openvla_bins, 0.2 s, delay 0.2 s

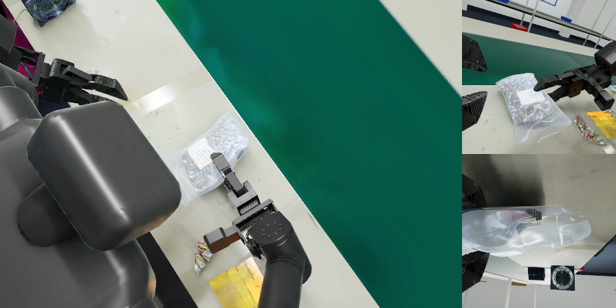R -35 14 1358, -48 -66 58, -22 -55 -81, 45. L -243 -118 1253, 88 26 39, -47 57 68, 28. Camera 1365, 0 -28 -96

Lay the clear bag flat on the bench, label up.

129 130 131 116 134 124 202 128 128 128 128 128 128 74
